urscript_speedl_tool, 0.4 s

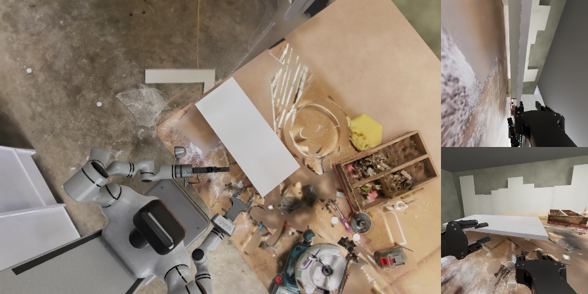R 109 1478 -61, 59 34 74, 78 0 -62, 41. L 21 1422 44, 100 2 4, 1 -100 2, 41. Camera 1509, 0 100 10, 100 0 0

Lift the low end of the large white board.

speedl(in_tool([0.000, 0.000, 0.000, 0.00, 0.00, 0.00]), a=5) # right
rq_move(87) # right
speedl(in_tool([0.000, -0.001, 0.002, 0.00, 0.00, 0.00]), a=5) # left
rq_move(87) # left
